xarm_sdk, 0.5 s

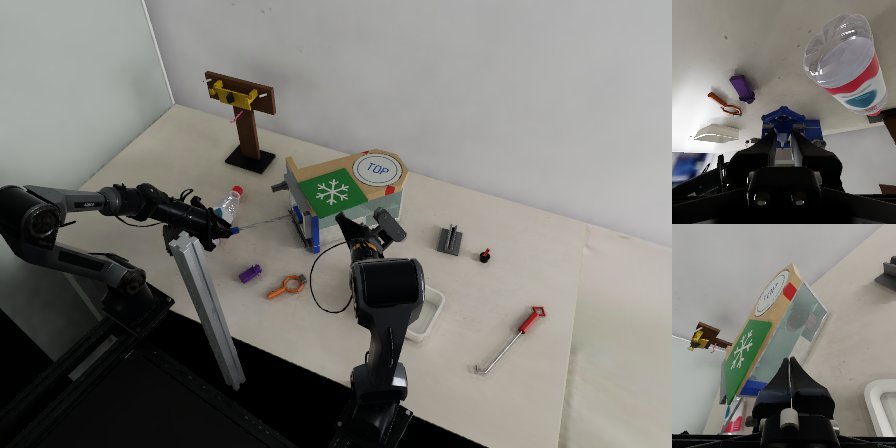R 342 -124 145, 83 38 -41, -2 -72 -70, 0. L 226 184 108, 50 -46 -74, 69 73 1, 17. Camera -352 -370 993, 60 27 -75, 41 -91 0
right.set_servo_cartesian([342.4, -124.1, 145.0, -120.7, -35.9, -46.4])
right.set_gripper_position(0)
left.set_servo_cartesian([226.2, 183.7, 107.8, 179.0, 42.6, 136.0])
left.set_gripper_position(143)

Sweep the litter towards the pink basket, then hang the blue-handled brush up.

right.set_servo_cartesian([342.5, -123.9, 145.2, -120.6, -35.9, -46.4])
left.set_servo_cartesian([210.0, 228.7, 131.0, 170.1, 37.5, 122.1])
left.set_gripper_position(0)
